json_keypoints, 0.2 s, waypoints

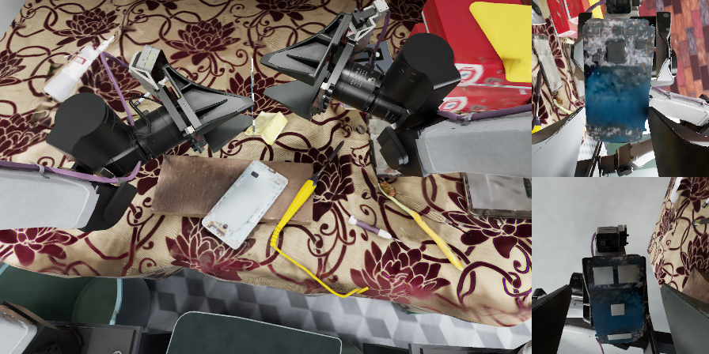R 383 17 207, 40 91 9, 23 0 -97, 86. L 329 57 193, 58 -81 8, -22 -6 97, 58. Camera 54 -1 558, 43 5 -90, 5 -100 -3
{"right": {"points": [335.3, -92.8, 195.8, 371.2, 16.9, 258.1, 395.1, 16.6, 155.0]}, "left": {"points": [259.8, 154.6, 182.9, 320.6, 54.9, 230.7, 338.2, 59.8, 154.5]}}

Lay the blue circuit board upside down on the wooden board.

{"right": {"points": [336.1, -90.1, 204.7, 376.6, 16.3, 270.5, 400.8, 17.6, 166.2]}, "left": {"points": [263.8, 153.0, 189.8, 332.9, 58.4, 221.8, 341.5, 59.8, 185.8]}}
